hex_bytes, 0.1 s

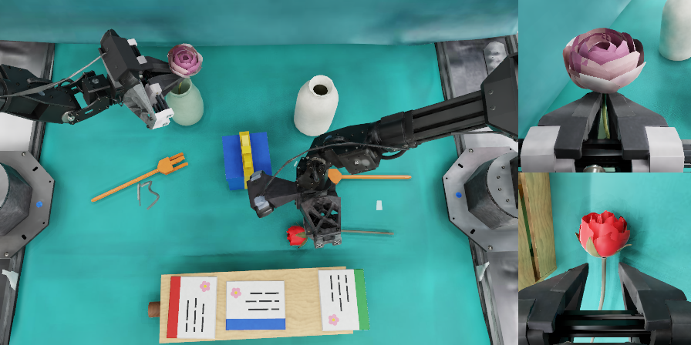R 120 805 167, 7 91 -40, -14 40 90, 29. L -128 677 428, 80 34 50, 48 16 -86, 1. Camera 827, 1 94 33, 100 -2 0

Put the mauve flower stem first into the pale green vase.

800800800800800800A818018138017F9800804FFF
